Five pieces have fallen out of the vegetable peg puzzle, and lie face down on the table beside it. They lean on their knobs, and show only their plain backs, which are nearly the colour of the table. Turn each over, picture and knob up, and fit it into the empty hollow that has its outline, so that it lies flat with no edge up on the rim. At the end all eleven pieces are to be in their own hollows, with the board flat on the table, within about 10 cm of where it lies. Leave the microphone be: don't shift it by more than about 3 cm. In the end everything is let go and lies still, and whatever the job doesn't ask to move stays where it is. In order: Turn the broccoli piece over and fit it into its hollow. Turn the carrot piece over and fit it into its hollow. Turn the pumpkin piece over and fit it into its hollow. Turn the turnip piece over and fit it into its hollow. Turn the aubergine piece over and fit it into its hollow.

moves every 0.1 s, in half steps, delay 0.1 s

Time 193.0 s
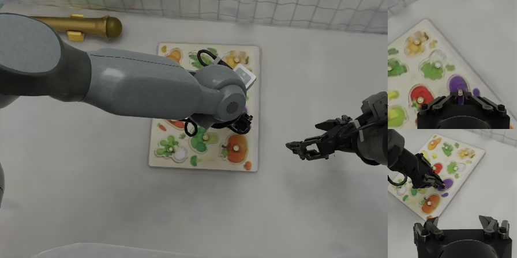C572 R553748328459586530581520555081e625633239 L523771346521595522574500433011e438645320

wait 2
L498500498500500500514
L498500498500500500514
L500492500500500500510
L500488504
L500470504e478496502
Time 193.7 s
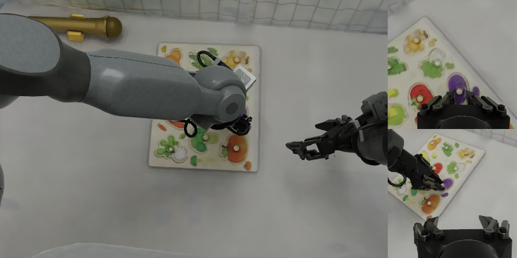C572 R553748328459586530581520555081e625633239 L523771345520596522574500432023e437645320

L501452506e470488503
L502444504
L500444502
L494450505
L492454505
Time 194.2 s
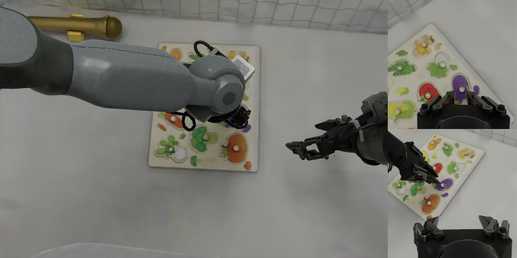C572 R553748328459586530581520555081e625633239 L521762346520596522574500433023e432641320

L492458503
L492460505
L490464505
L490466505
L490470503
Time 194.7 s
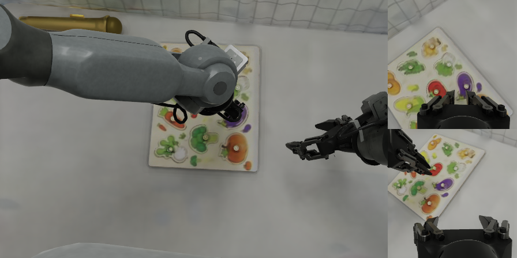C572 R553748328459586530581520555081e625633239 L517754346520596522574500432023e427636321

L490472503
L490474505e492466501
L492474505e494464501
L491478507
L490482503
